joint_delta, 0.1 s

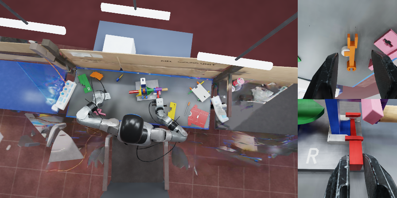R joints -7 -55 44 -35 54 14 -41, 262 -117 30, 83 20 -51, 25 -97 2, 14. L joints -51 102 -66 -31 -9 62 -69, 158 333 58, -16 25 -95, -88 -48 1, 36. Camera 55 -72 1270, 15 2 -99, 15 -99 0

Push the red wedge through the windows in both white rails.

R477509493516516509505486 L500500500500500500500499
